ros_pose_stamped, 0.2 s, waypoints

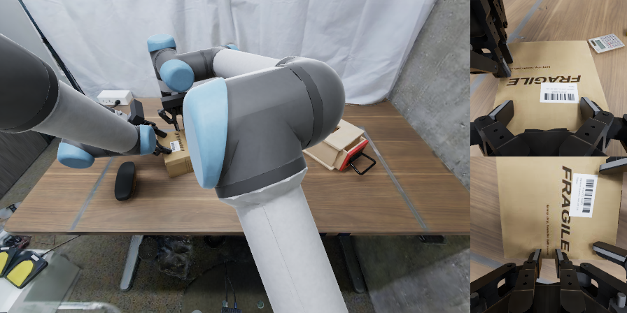R 662 225 111, -1 -1 -100, -38 92 0, 19. L 581 262 97, 25 -66 -70, -93 -36 0, 85. Camera 10 24 622, 69 0 -72, -1 -100 -1
right_pose: {position: {x: 0.6617, y: 0.2248, z: 0.1110}, orientation: {x: 0.194, y: -0.981, z: 0.003, w: 0.004}}
right_gripper: {position: 0.0190}
left_pose: {position: {x: 0.5813, y: 0.2619, z: 0.0965}, orientation: {x: 0.761, y: -0.522, z: 0.316, w: 0.218}}
left_gripper: {position: 0.0850}

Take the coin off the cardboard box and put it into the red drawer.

right_pose: {position: {x: 0.6600, y: 0.2340, z: 0.1120}, orientation: {x: 0.195, y: -0.981, z: 0.003, w: 0.003}}
left_gripper: {position: 0.0849}
